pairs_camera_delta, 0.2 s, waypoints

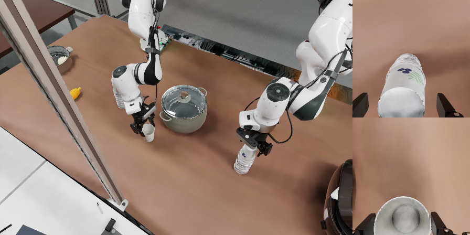R -144 67 1225, 28 73 62, -59 64 -49, 75. L 321 131 1031, 0 60 80, -62 -62 47, 89. Camera 1090, -1 -61 -80

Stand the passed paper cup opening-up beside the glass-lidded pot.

R: position x=+0 y=+2 z=+6 rotation rx=+0.4 ry=-0.2 rz=+0.1 grip=-35 | L: position x=+0 y=+0 z=+0 rotation rx=+0.1 ry=+0.0 rz=+0.0 grip=-4
